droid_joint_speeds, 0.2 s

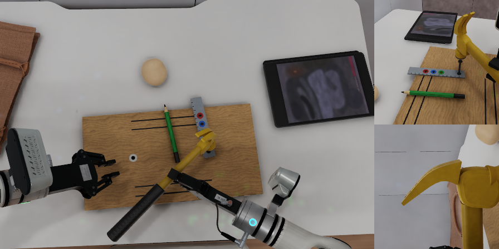R joints 14 102 2 59 45 60 -98, 240 5 124, 49 86 -10, -5 -8 -100, 24. L joints -27 -61 164 94 -1 22 -44, 258 131 119, 24 -73 -64, -95 -31 0, 20. Camera 150 13 853, 26 -4 -97, -3 -100 4

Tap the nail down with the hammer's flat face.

[0.01, -0.29, 0.39, 0.51, -0.19, -0.42, 0.12, 0.84, 0.00, 0.00, 0.00, 0.00, 0.00, 0.00, 0.00, 0.67]
